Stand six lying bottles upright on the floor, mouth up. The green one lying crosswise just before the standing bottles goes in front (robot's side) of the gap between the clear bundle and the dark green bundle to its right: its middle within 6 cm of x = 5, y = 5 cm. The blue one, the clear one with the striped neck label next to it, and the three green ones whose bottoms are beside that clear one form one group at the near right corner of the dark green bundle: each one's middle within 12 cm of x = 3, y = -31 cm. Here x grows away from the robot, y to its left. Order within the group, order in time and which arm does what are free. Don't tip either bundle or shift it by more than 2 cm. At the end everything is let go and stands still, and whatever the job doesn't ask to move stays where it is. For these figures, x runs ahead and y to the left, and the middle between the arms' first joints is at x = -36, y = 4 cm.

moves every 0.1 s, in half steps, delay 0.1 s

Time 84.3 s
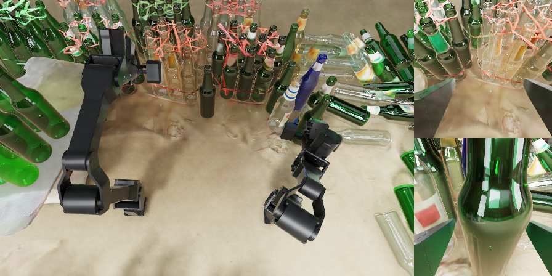C562 R591684365523532592597502475086 L448646387502567574600500498085

R493490480498508499500
R491490476499510502500
R491488476499510502500
R492486479500510500500
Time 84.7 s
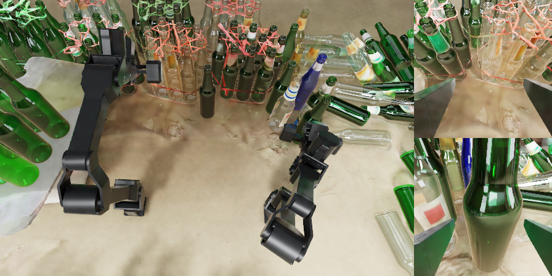C562 R590681361528532591595501470086 L448646387502567574600500498085

R492484479500510500500
R492480482500510500500
R492480482499510502500
R492482482499510502500
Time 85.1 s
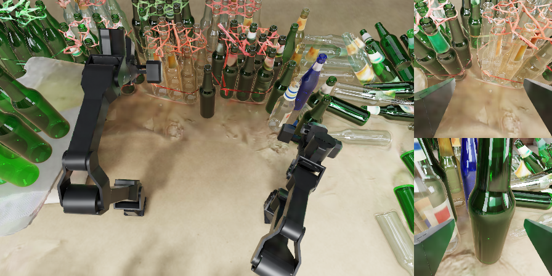C562 R588677357534532589593501464086 L448646387502567574600500498085

R491480483500510500500
R490480485498510499500
R492478486498510499500
R496486491
